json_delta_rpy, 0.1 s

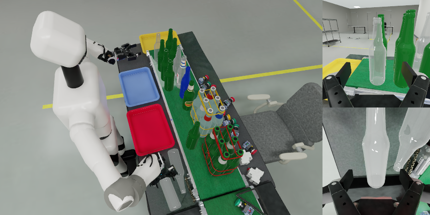R 311 -416 100, 18 -32 -93, 98 15 14, 88. L 333 472 230, 98 20 0, 20 -98 0, 88. Camera 227 -661 1215, 13 53 -84, 97 -23 0

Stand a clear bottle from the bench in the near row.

{"right": {"position": {"x": -0.6, "y": -0.4, "z": -0.9}, "grip": 1.00}}
